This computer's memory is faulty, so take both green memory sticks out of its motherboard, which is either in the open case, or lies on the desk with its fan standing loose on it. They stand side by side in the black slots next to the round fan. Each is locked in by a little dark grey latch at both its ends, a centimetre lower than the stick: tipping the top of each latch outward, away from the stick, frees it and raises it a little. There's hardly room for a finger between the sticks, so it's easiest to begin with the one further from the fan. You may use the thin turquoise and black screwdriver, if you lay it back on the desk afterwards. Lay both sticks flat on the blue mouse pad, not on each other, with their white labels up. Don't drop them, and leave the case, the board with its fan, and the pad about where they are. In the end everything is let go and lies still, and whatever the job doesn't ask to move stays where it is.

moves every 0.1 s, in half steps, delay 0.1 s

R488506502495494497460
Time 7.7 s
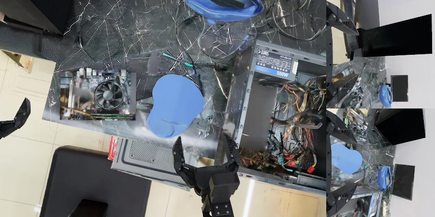C585 R533663245494557582600500508108e546662132 L401695277534525591593503464108e351673138

R478512503493488493460
R462522506488478488460
R455526509483474484460e549422505
R449528510483472480471e558400507
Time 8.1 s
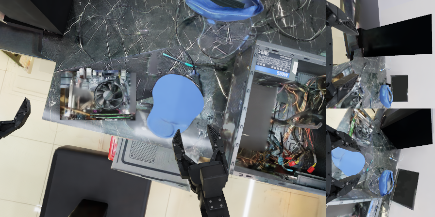C585 R528665246489562578598495518068e550657135 L401695277534525591593503464108e351673138

R448540502479470479481
R446542502479468481491
R448536506481470483500
R450534506481470483500
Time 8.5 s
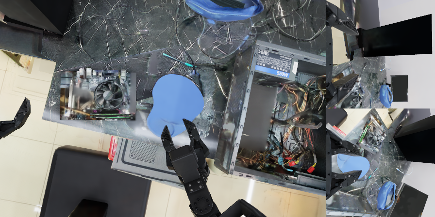C585 R517672248483573566591486540045e560638140 L401695277534525591593503464108e351673138

R452536505481470481500e528376563
R453538507481470481500
R452544501479468481500
R456546501481468481500
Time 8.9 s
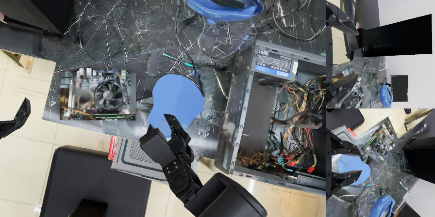C585 R507678250479583552578481560045e564615154 L401695277534525591593503464108e351673138

R456544503481470481500
R454546501481470481500
R454544503481470481500
R454544503481468483500
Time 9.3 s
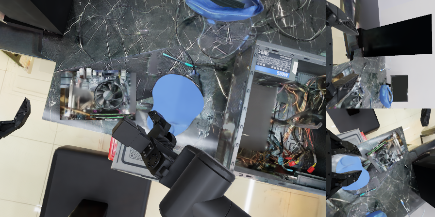C585 R497686251481591537560481577045e558594173 L401695277534525591593503464108e351673138

R454542505483468482500
R452544505483470482500
R450544506483468482500
R450544506481468485500
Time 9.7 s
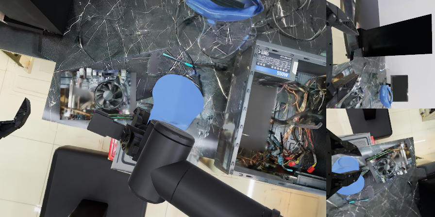C585 R488695252486597522540485591045e546585193 L401695277534525591593503464108e351673138

R454542505483470484500
R470528505491482491500
R474524502493484493500
R476522504491484491500
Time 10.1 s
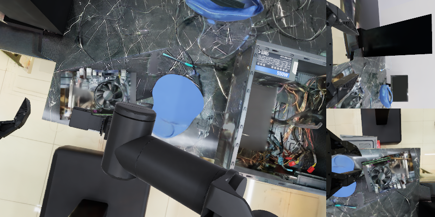C585 R481702252492599510522492597045e534583208 L401695277534525591593503464108e351673138

R472522502491484491500
R479518505495486493500
R488512502497492496500
R488508500496494499500
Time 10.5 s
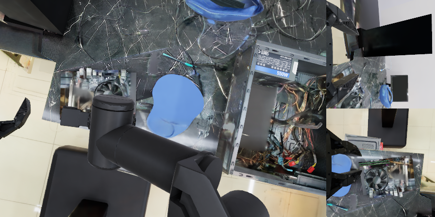C585 R477705253497600505512496599045e526584214 L401695277534525591593503464108e351673138

R488508502495494497500
R488510502497494496500
R490508502498494498500
R490508502498494498500
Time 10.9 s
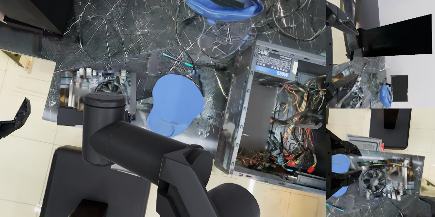C585 R475707253498600502508498600045e523585216 L401695277534525591593503464108e351673138

R490508502497494496500
R490508500495494497500
R492504501
R496502503
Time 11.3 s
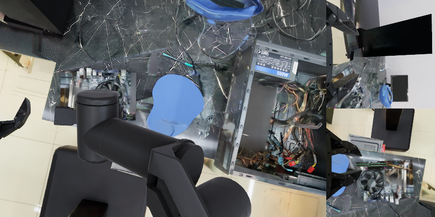C585 R474708253500600500504500600045e520585218 L401695277534525591593503464108e351673138

Re508510501
Re508508501
hold
hold
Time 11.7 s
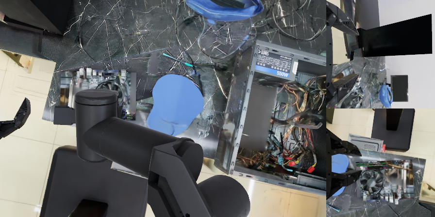C585 R473708253500600500504500600045e520586219 L401695277534525591593503464108e351673138

hold
hold
R482510499500500500465
R461518496500500500465
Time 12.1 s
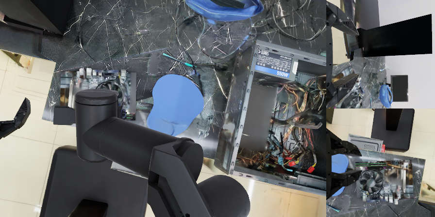C585 R473709253500600500504500600041e519587219 L401695277534525591593503464108e351673138

R440528491500498500474
R432530492500496500490
R454520493e481540523
R455522495e485546522
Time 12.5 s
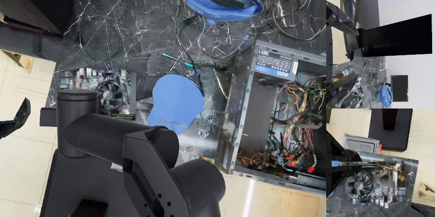C585 R463713252501600500503500600011e512591224 L401695277534525591593503464108e351673138

R440528493
R452522491
R459522494
R451528495e473552520
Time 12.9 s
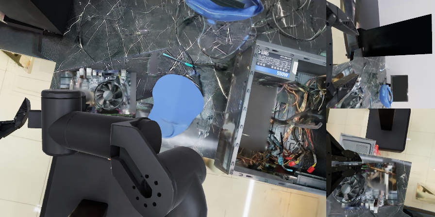C585 R454718252500600500503500600011e507599228 L401695277534525591593503464108e351673138

R458534492e485562519
R476536491
R497528494
R506520497
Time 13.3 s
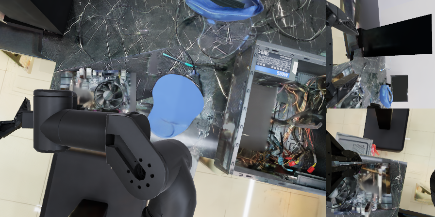C585 R448723251500600500503500600011e504607231 L401695277534525591593503464108e351673138

R506518499e516534502
R504518499e516540502
R497514492
R495512495
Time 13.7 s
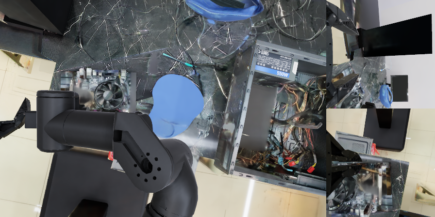C585 R449726252501600501503499600010e506612231 L401695277534525591593503464108e351673138

R491512493
R489510494e502528502
R485508492e500532502
R481508493
